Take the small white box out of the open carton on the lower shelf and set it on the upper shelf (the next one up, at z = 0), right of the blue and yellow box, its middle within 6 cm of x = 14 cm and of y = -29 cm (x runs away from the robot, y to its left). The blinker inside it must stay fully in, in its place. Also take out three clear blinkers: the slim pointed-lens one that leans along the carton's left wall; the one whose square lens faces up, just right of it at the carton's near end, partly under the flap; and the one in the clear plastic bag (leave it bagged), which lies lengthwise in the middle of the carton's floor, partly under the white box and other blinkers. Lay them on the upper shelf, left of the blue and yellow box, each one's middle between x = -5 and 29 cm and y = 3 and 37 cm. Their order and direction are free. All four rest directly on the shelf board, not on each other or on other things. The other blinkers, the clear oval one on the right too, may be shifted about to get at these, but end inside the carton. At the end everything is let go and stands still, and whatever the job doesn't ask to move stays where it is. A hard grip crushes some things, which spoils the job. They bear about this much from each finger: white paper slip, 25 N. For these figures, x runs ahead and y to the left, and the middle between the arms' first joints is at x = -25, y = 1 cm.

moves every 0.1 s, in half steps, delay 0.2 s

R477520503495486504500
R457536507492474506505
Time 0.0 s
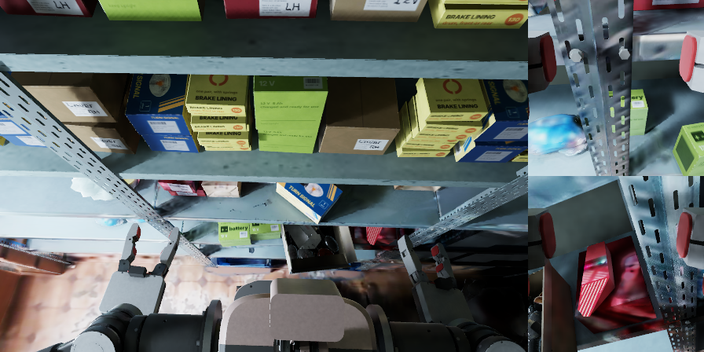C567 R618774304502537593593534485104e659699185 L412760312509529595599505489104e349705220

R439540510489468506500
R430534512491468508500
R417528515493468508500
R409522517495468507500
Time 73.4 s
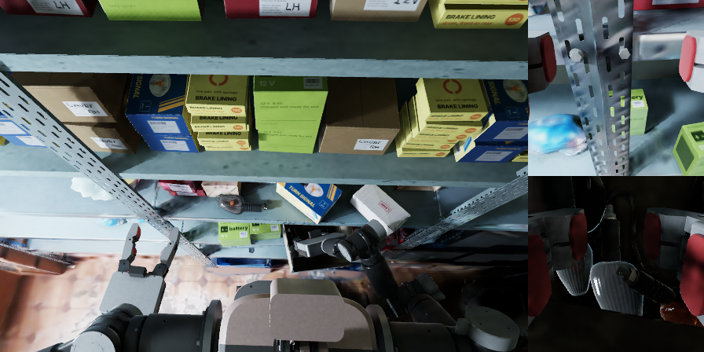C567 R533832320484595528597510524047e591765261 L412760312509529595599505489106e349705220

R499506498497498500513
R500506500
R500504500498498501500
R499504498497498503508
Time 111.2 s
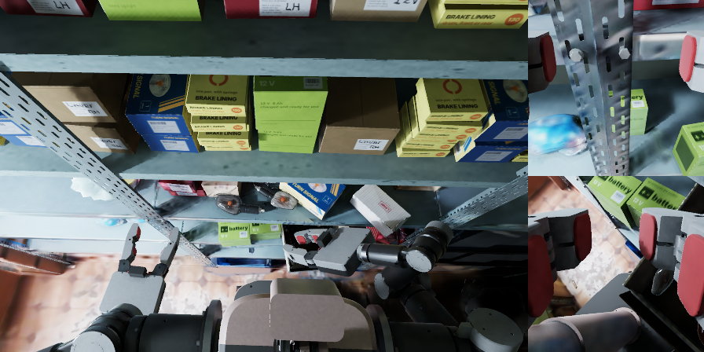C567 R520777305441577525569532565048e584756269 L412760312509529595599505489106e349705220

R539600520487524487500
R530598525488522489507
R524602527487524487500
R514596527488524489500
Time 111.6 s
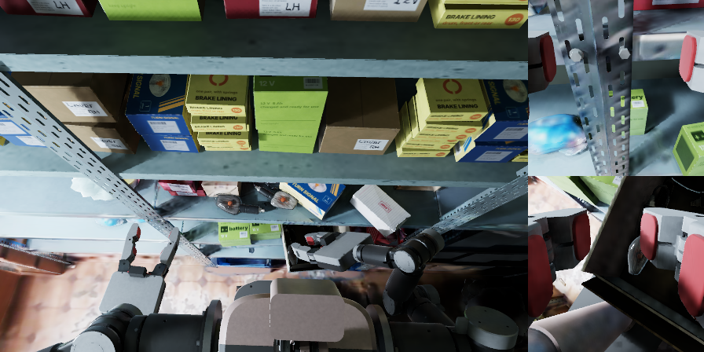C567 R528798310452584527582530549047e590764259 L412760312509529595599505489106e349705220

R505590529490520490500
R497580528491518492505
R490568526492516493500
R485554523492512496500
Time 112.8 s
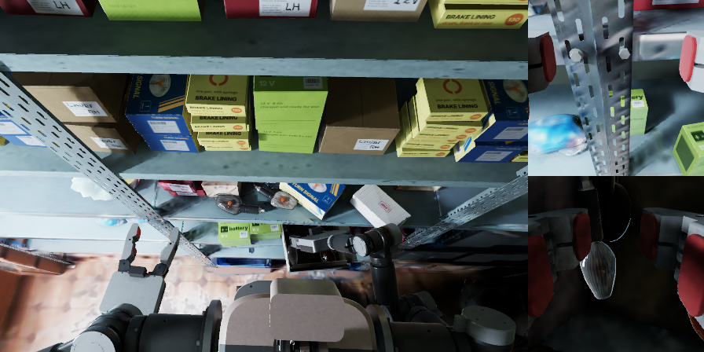C567 R527827321468591526594526524042e588767253 L412760312509529595599505489106e349705220

R500500500500500500509
hold
hold
hold
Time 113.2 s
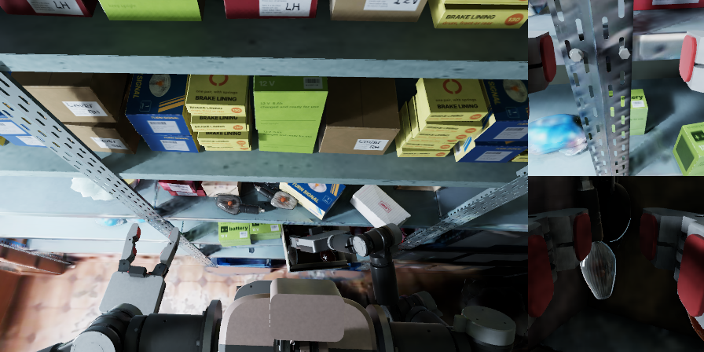C567 R527827321468591526594526524041e588767253 L412760312509529595599505489106e349705220

R500500500500500500507
hold
hold
hold
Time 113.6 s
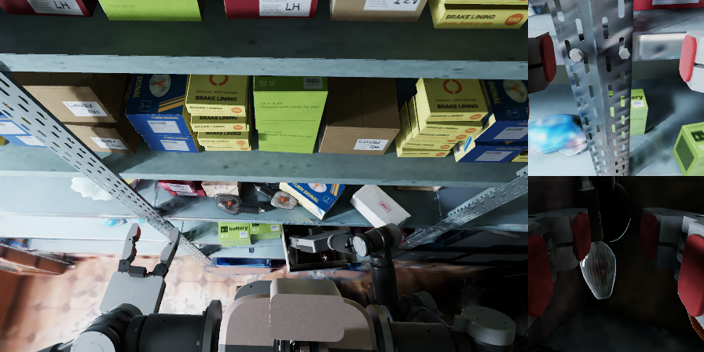C567 R527827321468591526594526524041e588767253 L412760312509529595599505489106e349705220

R500500500500500500508
hold
hold
R500500500500500500505
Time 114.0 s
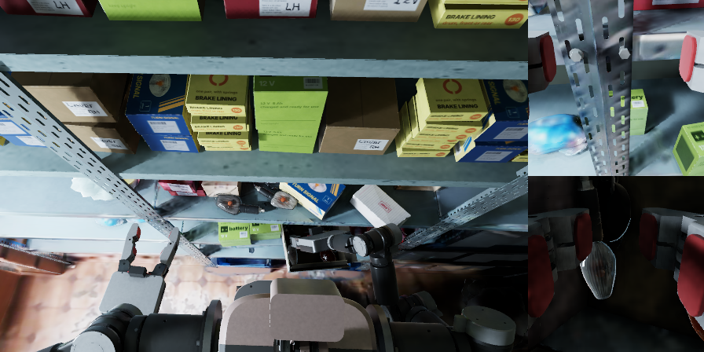C567 R527827321468591526594526524040e588767253 L412760312509529595599505489106e349705220

R500500500500500500505
hold
hold
hold
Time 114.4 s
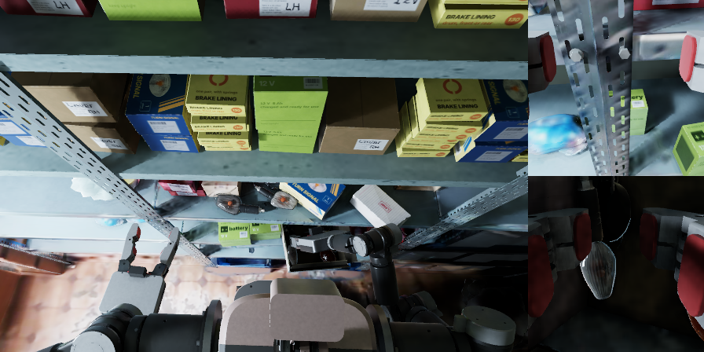C567 R527827321468591526594526524041e588767253 L412760312509529595599505489106e349705220

R500500500500500500508
hold
hold
R500500500500500500508
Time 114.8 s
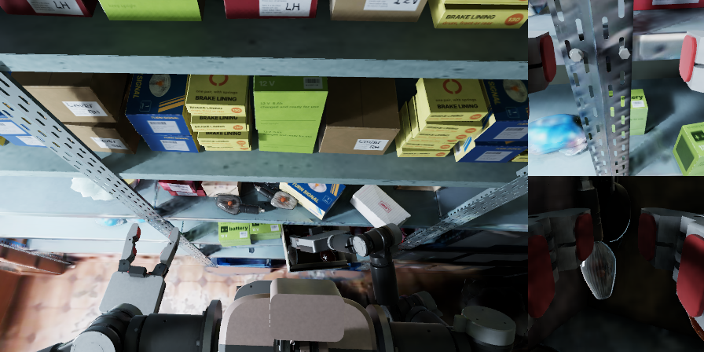C567 R527827321468591526594526524038e588767253 L412760312509529595599505489106e349705220

hold
hold
hold
R500500500500500500507
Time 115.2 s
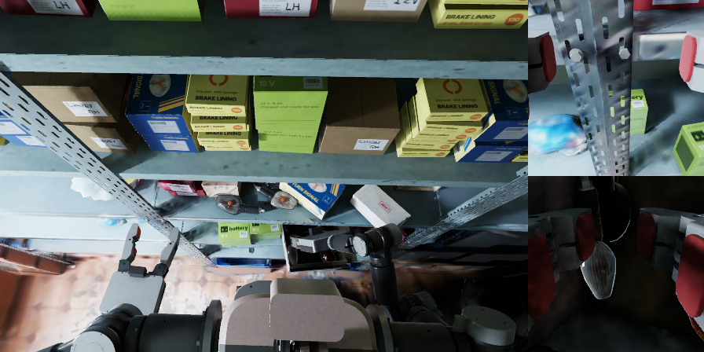C567 R527827321468591526594526524039e588767253 L412760312509529595599505489106e349705220

hold
hold
hold
R500500500500500500509
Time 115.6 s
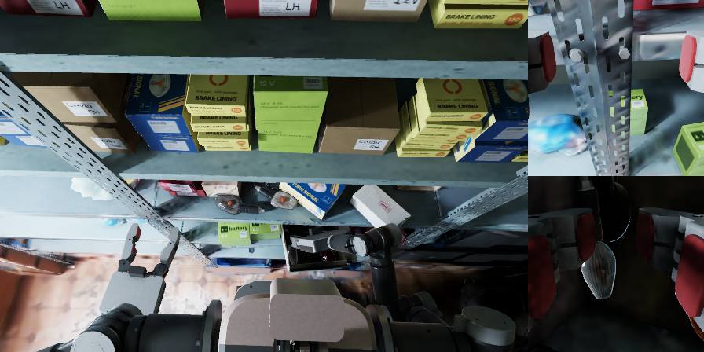C567 R527827321468591526594526524040e588767253 L412760312509529595599505489106e349705220

hold
hold
R500500500500500500506
hold
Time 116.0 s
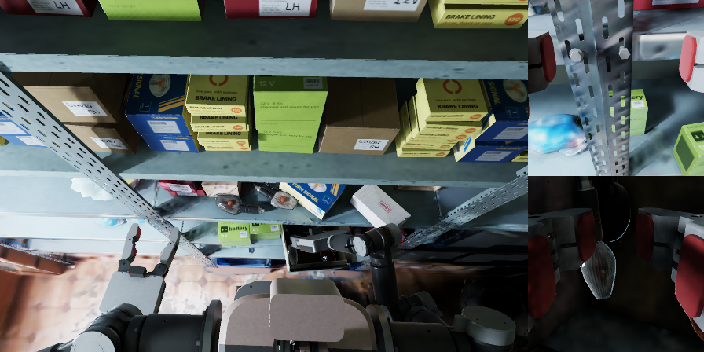C567 R527827321468591526594526524046e588767253 L412760312509529595599505489106e349705220

hold
hold
R500500500500500500509
hold
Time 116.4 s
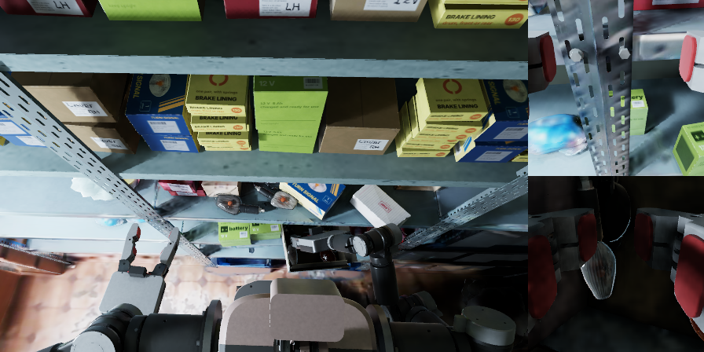C567 R527827321468591526594526524047e588767253 L412760312509529595599505489106e349705220

hold
hold
R500500500500500500506
hold
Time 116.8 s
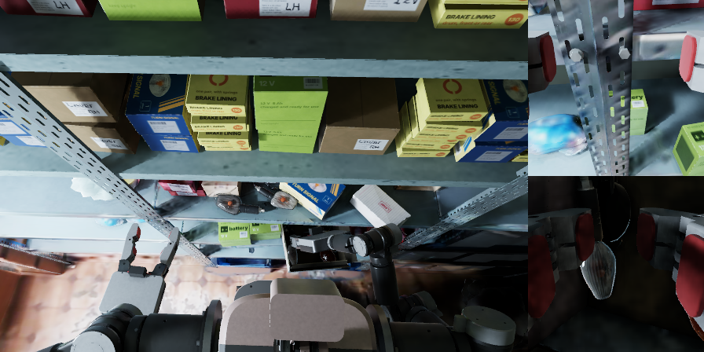C567 R527827321468591526594526524048e588767253 L412760312509529595599505489106e349705220

hold
hold
R500500500500500500508
hold
